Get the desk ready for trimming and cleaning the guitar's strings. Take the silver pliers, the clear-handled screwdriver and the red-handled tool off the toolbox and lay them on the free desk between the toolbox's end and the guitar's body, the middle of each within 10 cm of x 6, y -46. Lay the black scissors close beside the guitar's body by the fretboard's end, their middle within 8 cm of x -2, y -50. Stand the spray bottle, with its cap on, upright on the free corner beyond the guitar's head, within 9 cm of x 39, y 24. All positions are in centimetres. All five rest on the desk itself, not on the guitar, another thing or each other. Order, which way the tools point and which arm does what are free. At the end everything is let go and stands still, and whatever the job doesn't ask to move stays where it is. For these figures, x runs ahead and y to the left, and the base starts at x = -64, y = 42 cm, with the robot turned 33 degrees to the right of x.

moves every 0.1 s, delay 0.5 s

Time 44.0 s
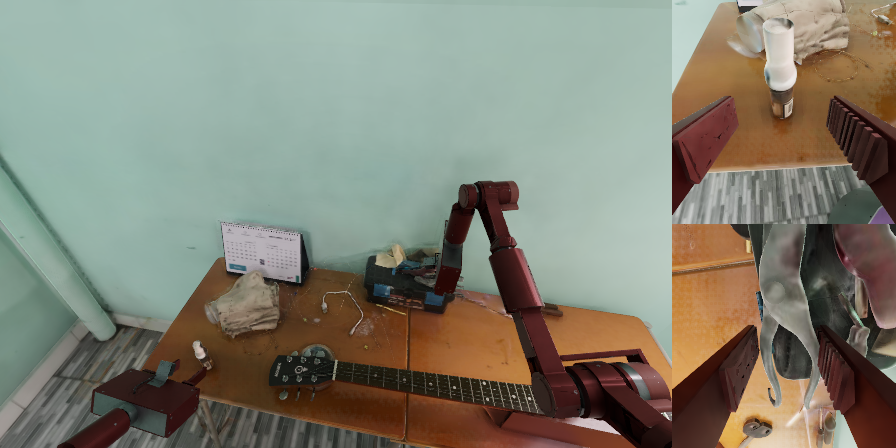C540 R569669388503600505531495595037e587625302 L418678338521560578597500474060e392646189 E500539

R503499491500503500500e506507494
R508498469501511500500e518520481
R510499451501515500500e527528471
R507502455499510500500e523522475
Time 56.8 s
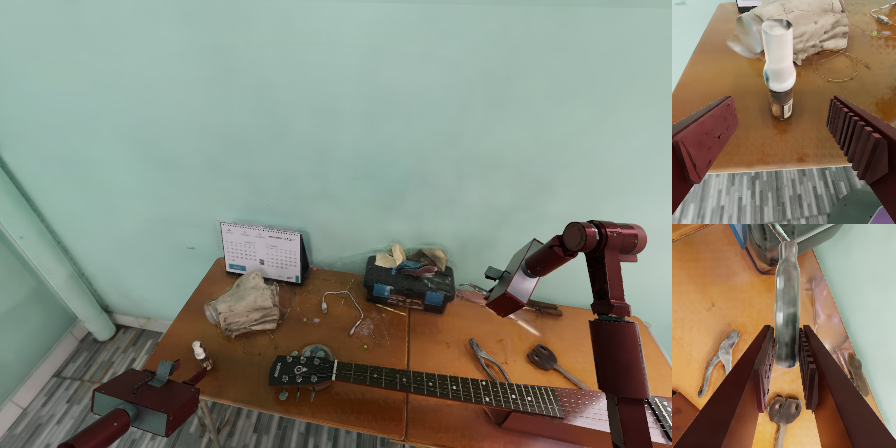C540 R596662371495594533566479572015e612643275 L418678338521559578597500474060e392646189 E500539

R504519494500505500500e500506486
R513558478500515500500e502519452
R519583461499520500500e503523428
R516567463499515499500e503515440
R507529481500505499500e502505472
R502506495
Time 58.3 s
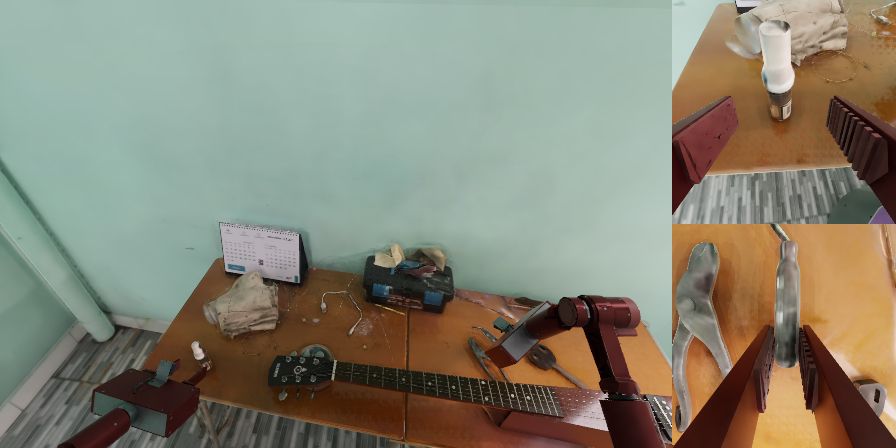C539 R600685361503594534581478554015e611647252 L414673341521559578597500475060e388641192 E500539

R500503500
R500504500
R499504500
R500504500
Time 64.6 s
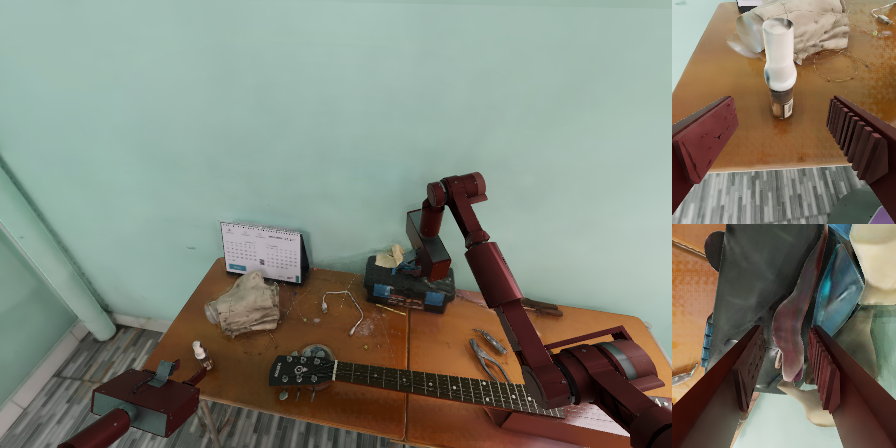C540 R559667401511597521479481596028e583622305 L418678338521560578597500474060e392646189 E500539

R500504501e491501497
R499504500
R500504500
R500502500
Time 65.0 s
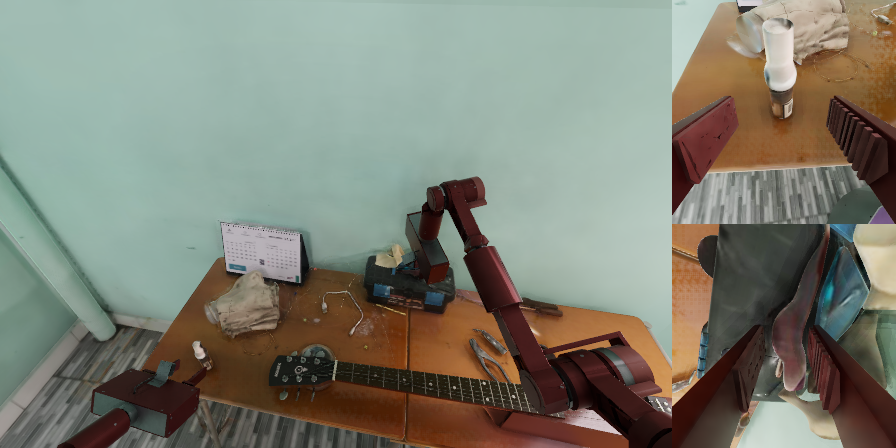C540 R558669401511597522480480596028e582623304 L418678338521560578597500474060e392646189 E500539

hold
hold
hold
R500501500500500500494
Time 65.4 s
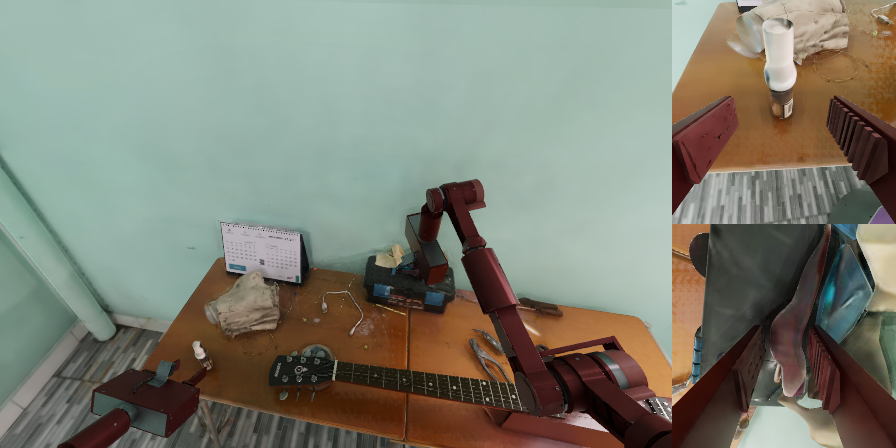C540 R558670401511597522481480596028e581623303 L418678338521560578597500474060e392646189 E500539

R500501500500500500494
R500500500500500500489
R500500500500500500489
R500501500500500500490
R500500500500500500494
R500500500500500500494
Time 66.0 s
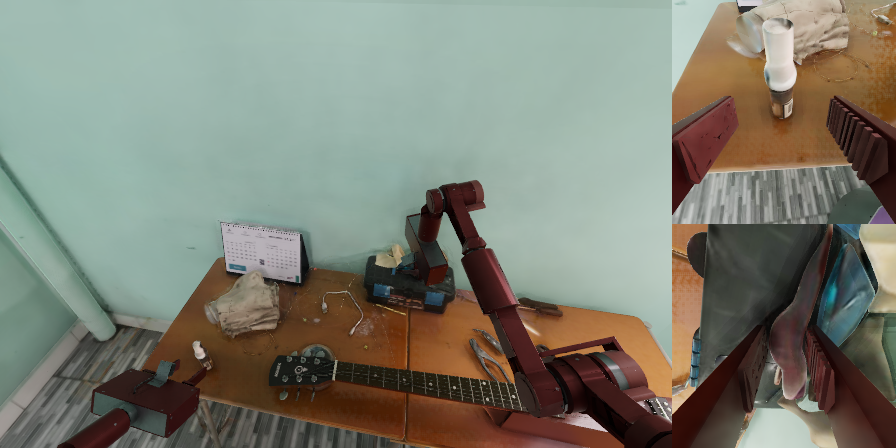C540 R558670401511597522481480596022e581624303 L418678338521560578597500474060e392646189 E500539

R498497498500500500494
R496493496500500500504
R496491495
R497491495
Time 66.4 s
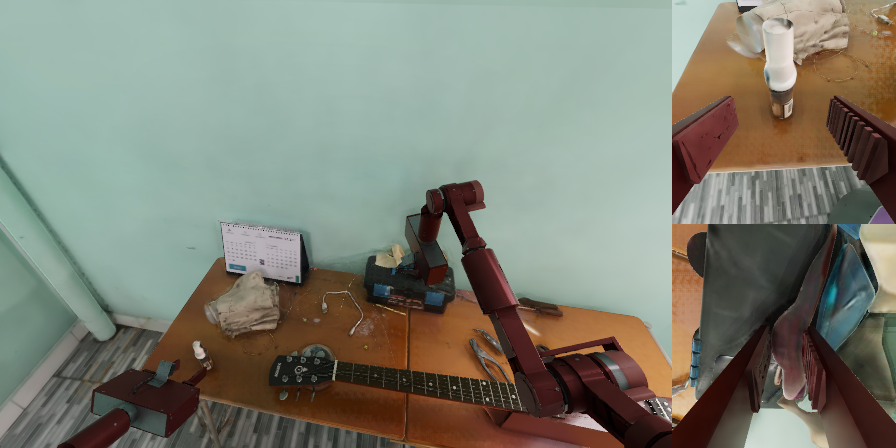C540 R558670401511597522481480596019e580624303 L418678338521560578597500474060e392646189 E500539

R499491496
R500490496e493500498
R501490496e492500498
R500490496
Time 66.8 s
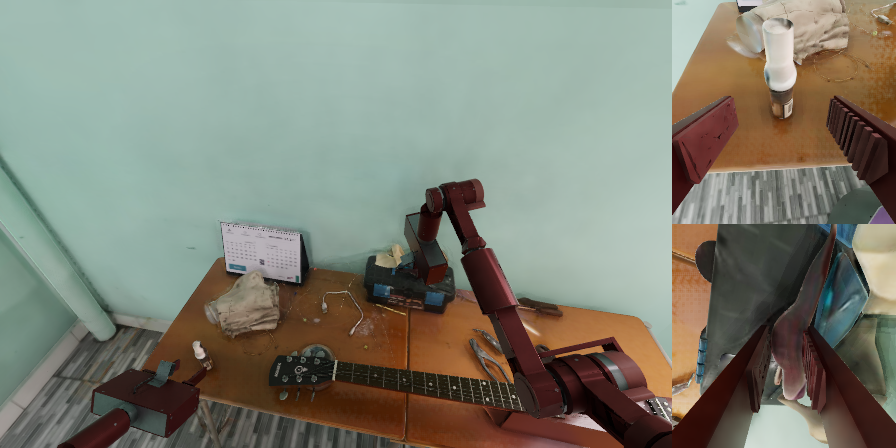C540 R557668400511597523481480596020e580624303 L418678338521560578597500474060e392646189 E500539

R501490497
R501490497
R501495498
hold
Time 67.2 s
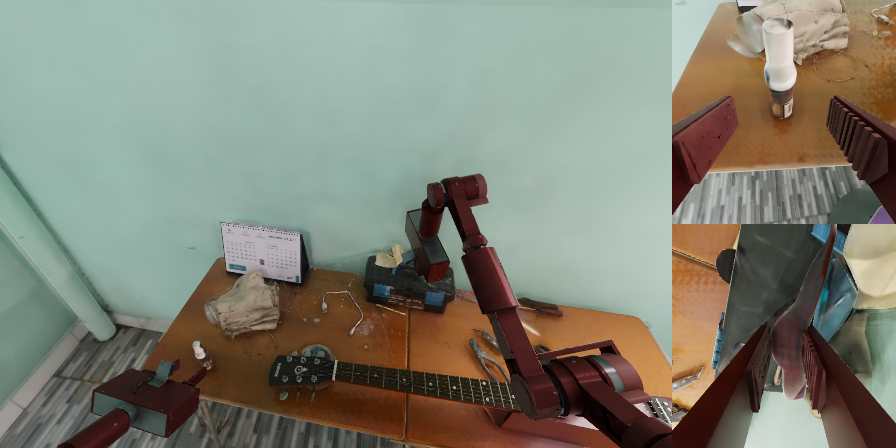C540 R557664399511597523481479596020e579624302 L418678338521560578597500474060e392646189 E500539

hold
hold
R503499497500502500500e501501500
R514498490499509500500e504505496
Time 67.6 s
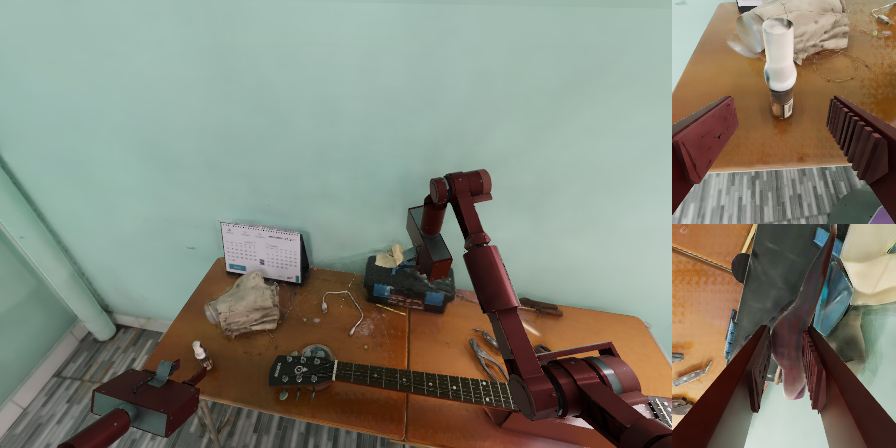C540 R557661397511597523481480596020e578624302 L418678338521560578597500474060e392646189 E500539

R528497481499518500500e507509493
R540497471499525501500e512514488
R548496462499530501500e515517485
R552495456499534500500e516518483
R552494451500536499500e517517482
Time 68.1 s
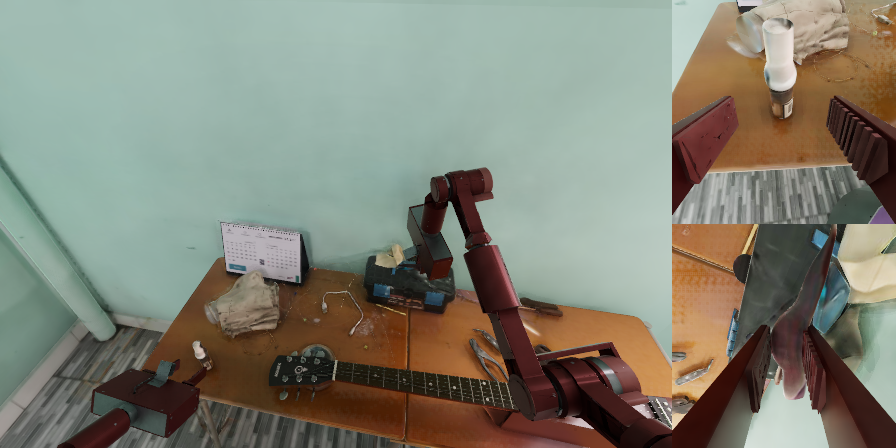C540 R559660395512597522486480597020e579625301 L418678338521560578597500474060e392646189 E500539

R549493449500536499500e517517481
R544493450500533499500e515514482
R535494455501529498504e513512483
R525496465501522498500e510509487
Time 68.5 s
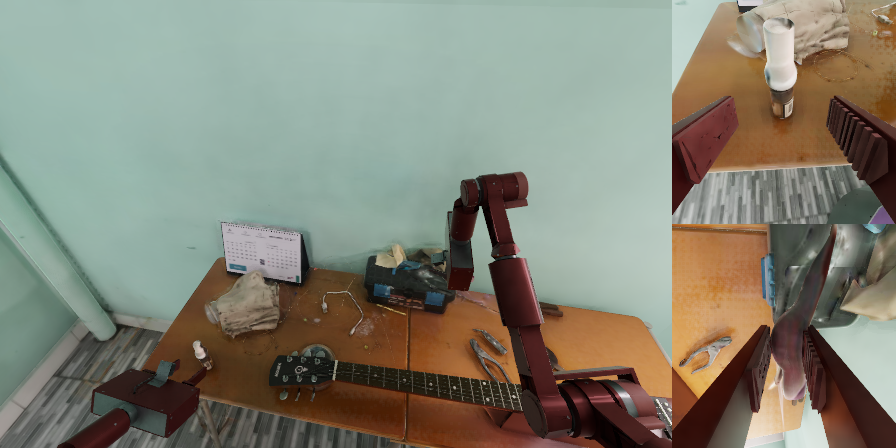C540 R579657381519597514531481593020e585631296 L418678338521560578597500474060e392646189 E500539

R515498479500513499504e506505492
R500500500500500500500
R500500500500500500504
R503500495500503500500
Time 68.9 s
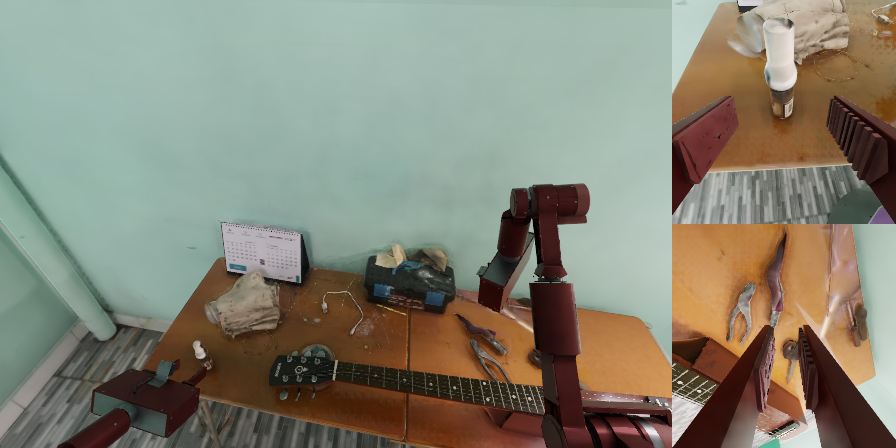C540 R599654360525597503572479566013e591637289 L418678338521560578597500474060e392646189 E500539

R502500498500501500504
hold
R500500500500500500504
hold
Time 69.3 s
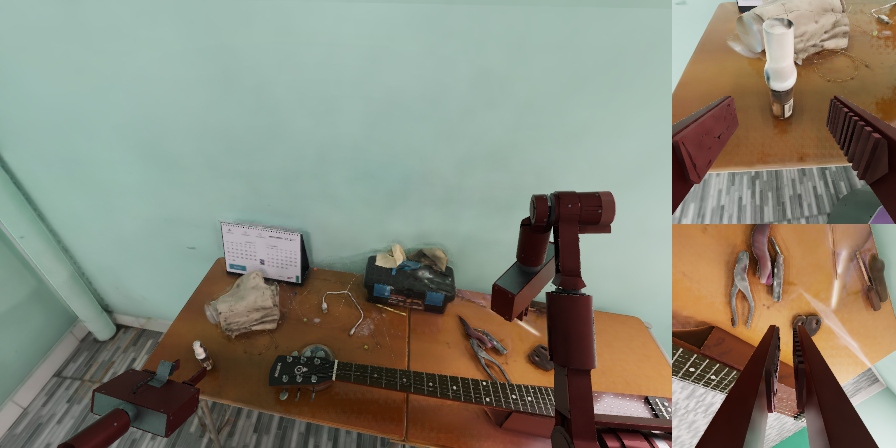C540 R603653356526597501578479558005e593639286 L418678338521560578597500474060e392646189 E500539

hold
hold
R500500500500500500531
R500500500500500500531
